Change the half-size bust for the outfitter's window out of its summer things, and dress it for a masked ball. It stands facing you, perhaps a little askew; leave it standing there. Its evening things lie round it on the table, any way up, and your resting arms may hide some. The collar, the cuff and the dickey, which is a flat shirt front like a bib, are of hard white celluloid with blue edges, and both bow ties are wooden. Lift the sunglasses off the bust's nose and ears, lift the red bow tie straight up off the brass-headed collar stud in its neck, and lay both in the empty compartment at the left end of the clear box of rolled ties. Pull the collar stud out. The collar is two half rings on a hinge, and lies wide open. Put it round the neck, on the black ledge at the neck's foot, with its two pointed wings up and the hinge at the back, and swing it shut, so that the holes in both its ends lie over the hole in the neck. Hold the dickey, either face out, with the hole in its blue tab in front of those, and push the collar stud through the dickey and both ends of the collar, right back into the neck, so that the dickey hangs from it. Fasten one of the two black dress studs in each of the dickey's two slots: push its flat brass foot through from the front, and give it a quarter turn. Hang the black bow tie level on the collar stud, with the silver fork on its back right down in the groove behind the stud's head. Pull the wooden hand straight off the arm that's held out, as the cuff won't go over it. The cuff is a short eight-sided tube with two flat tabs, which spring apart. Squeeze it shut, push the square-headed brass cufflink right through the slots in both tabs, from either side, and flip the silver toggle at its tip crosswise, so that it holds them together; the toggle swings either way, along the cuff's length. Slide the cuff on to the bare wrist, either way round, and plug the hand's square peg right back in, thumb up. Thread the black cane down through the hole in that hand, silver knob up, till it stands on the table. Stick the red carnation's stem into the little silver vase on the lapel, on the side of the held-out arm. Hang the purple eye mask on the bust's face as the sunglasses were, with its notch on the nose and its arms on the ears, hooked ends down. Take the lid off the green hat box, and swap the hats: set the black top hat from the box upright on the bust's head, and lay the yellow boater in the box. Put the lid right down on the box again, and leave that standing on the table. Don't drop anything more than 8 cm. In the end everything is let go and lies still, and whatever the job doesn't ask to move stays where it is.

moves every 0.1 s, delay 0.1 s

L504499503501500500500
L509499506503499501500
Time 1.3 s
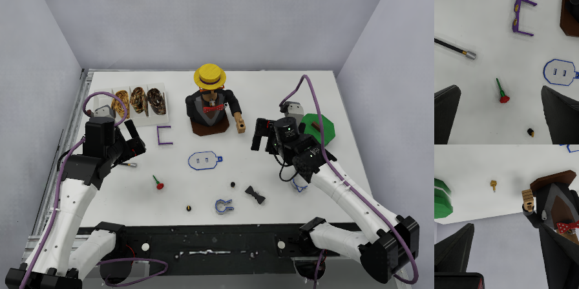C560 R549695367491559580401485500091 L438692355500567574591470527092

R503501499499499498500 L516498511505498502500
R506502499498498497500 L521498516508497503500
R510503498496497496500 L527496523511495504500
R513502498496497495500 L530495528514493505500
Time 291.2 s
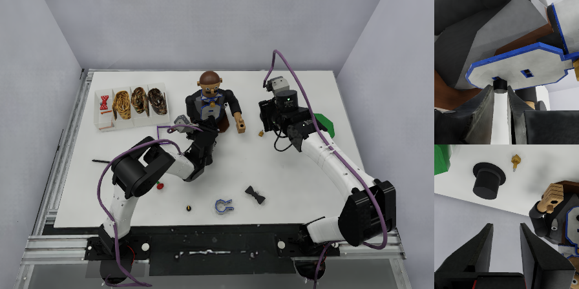C560 R553694388489560579405518474037 L501715402493508599552416511015

L500500500494500523490
L500500500494500523490
L500500500494500524490
L500500500494500524490
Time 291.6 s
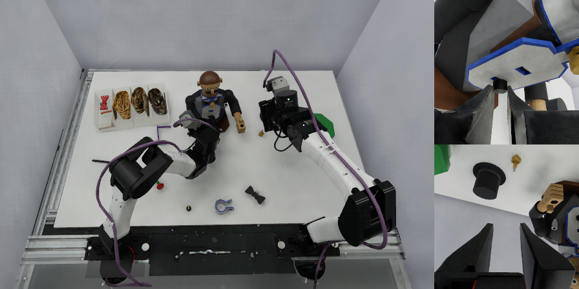C560 R553694388489560579405518474037 L501714402491511599565426514015

L500499500494499524490
L499499499494499523490
L499500499494499523490
L499500499494500523490
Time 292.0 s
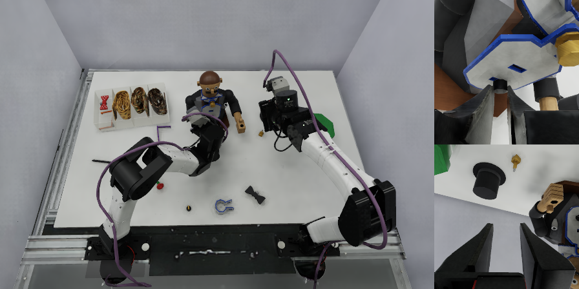C560 R553694388489560579405518474037 L501714402488513598580442518015

L499500499494500523490
L499500500494500523490
L500500500495500523490
L501500500495500523490
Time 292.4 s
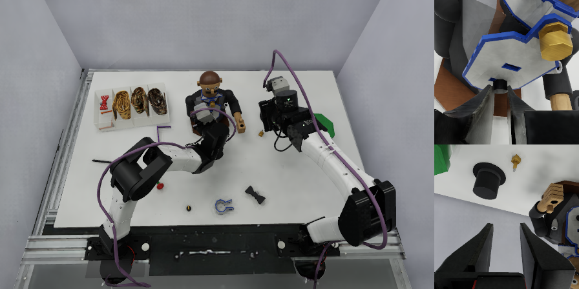C560 R553694388489560579405518474037 L501714402485515598589460520015

L501500500495500522490
L502501500495499522490
L503503501495499522490
L503503501495499522490
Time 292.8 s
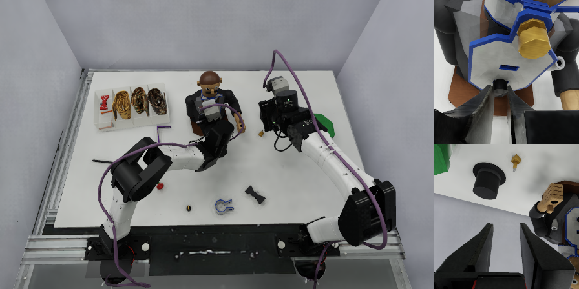C560 R553694388489560579405518474037 L501712402482516597595479522015

L504503501496499519490
L503502501497499516490
L503502502498499510490
L503502502499500506490
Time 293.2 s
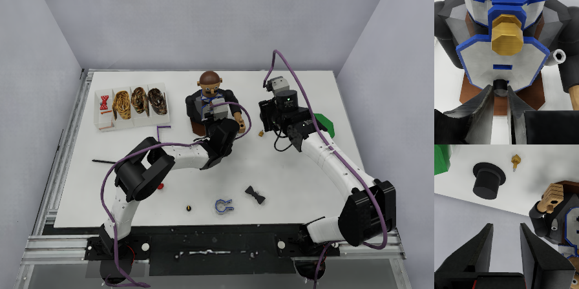C560 R553694388489560579405518474037 L501712402478517596597496523015

L503502502500500503490
L503502502
L503502502
L504501502
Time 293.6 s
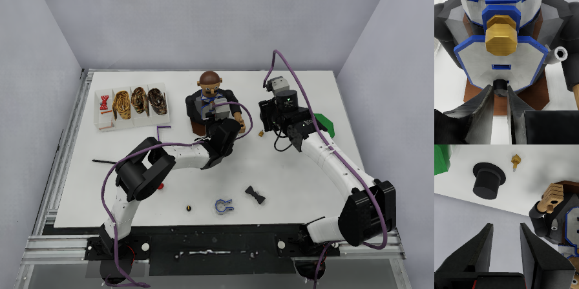C560 R553694388489560579405518474037 L501713402478517596597501523015

L504500502
L503499501
L502499501
hold
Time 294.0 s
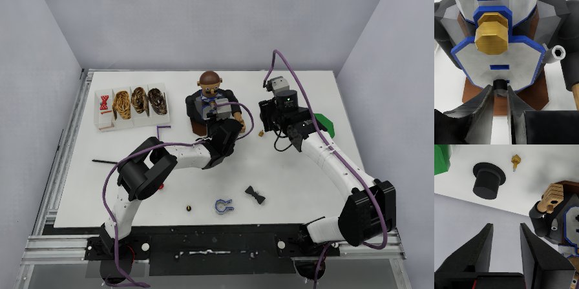C560 R553694388489560579405518474037 L502713402477517596597501523015

hold
L500499500500500499514
hold
hold
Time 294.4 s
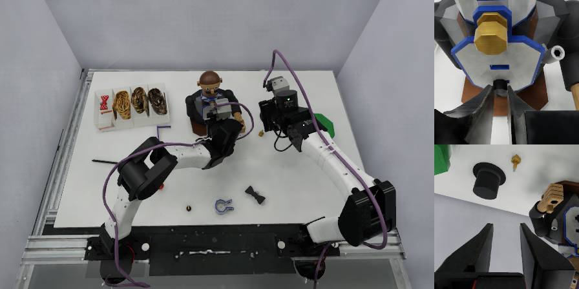C560 R553694388489560579405518474037 L502713402477516596597501523021

L500500500500500500489
L500500500500500500488
L500500500500500500490
hold
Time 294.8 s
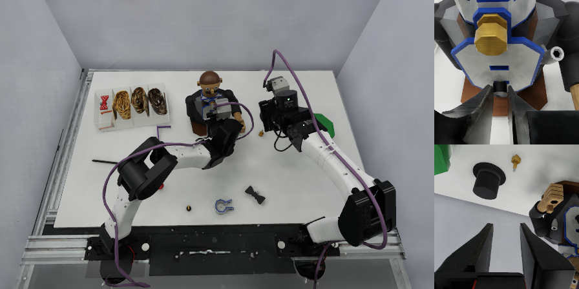C560 R553694388489560579405518474037 L502713402478516596597500523017

hold
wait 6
L500500500500500500512
L500500500500500500512
L500500497500500500509
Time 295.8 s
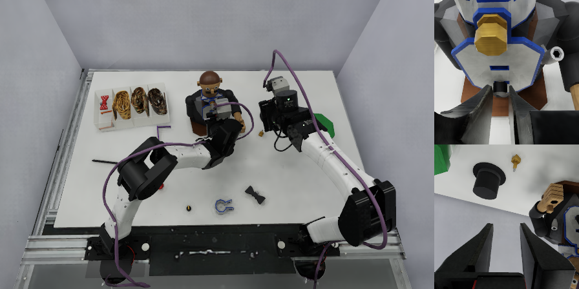C560 R553694388489560579405518474037 L502713402478516596597500523023

L501500493
L502501488
L503501484
L501502483
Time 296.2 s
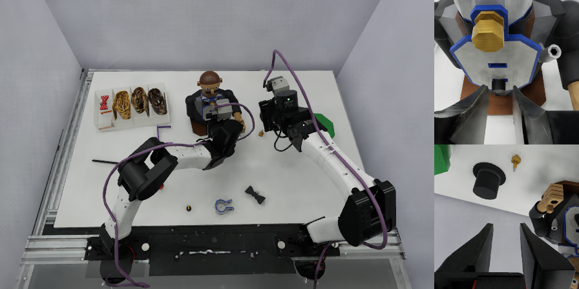C560 R553694388489560579405518474037 L503713401478516596597500522027

L498502484
L495502485
L494499486
L495498486
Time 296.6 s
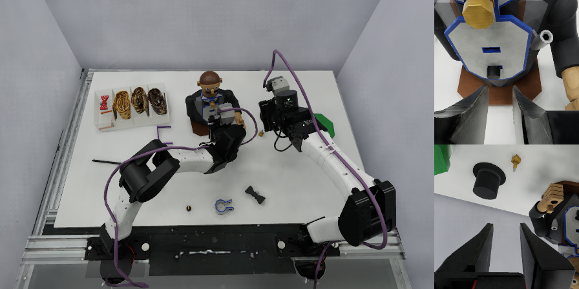C560 R553694388489560579405518474037 L505714398478516596598501522027

L495497485
L494495487
L493495490
L492494492
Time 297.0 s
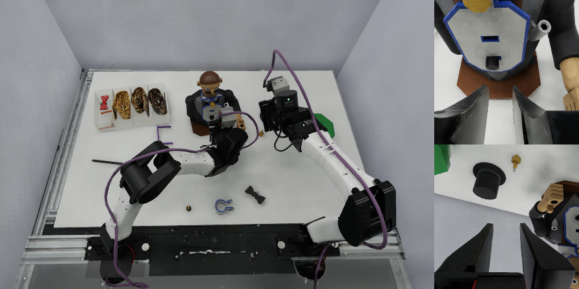C560 R553694388489560579405518474037 L506715396478516596598500522027

L491494494
L492495494
L492495494
L493495495
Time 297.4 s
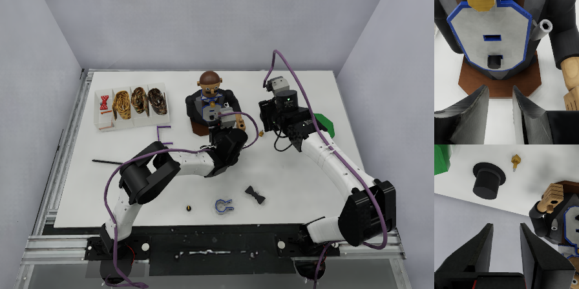C560 R553694388489560579405518474037 L505714395478516596598500522027

L496496497
L498500498
L500503499
L500504499
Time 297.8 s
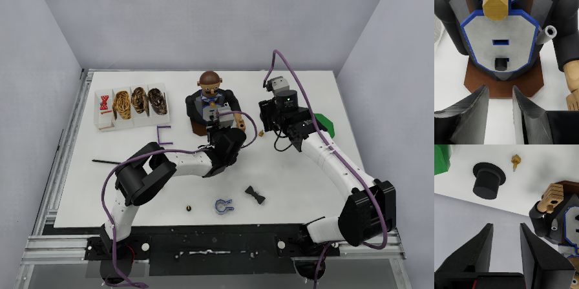C560 R553694388489560579405518474037 L504712394477516596597500523027

L501502500
L501502500
L500502500
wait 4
L497501498498500501500
R500500500499500501500 L493502495497500502500
R496502496 L486501490495501503500
R492504492497501501500 L480498486494501503500
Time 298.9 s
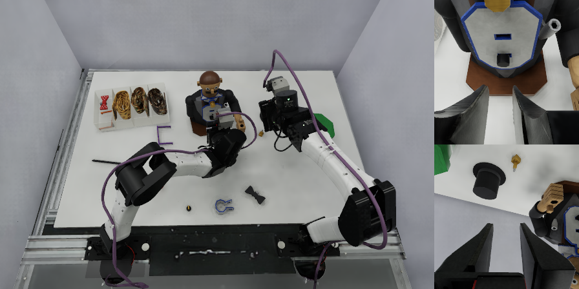C560 R553694388489560579405518474037 L503714393477517596597502523027

R487507487495502501500 L471491486492502504500
R484511482493502501500 L465488488491503504500
R488510484494503501500 L469491491491503504500
R486512480493505500500 L464494500489503505500
